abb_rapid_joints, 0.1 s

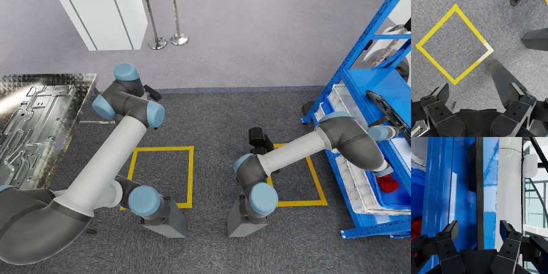R joints -255 -27 69 -197 -87 -86, 391 -1113 109, 29 -86 -42, 6 -42 91, 60. L joints -203 -116 115 -88 -90 18, 328 253 327, -1 0 -100, -65 -76 1, 85. Camera -199 -21 1030, 53 1 -85, -1 -100 -2
T_ROB_R: MoveAbsJ [-254.6,-27.4,69.0,-197.0,-87.4,-86.4], vmax, fine, tool0;
T_ROB_R: g_MoveTo 60.0;
T_ROB_L: MoveAbsJ [-202.9,-116.4,115.4,-88.3,-90.5,17.8], vmax, fine, tool0;
T_ROB_L: g_MoveTo 85.0;

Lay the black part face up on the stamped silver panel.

T_ROB_R: MoveAbsJ [-254.6,-27.2,68.8,-196.7,-87.3,-86.5], vmax, fine, tool0;
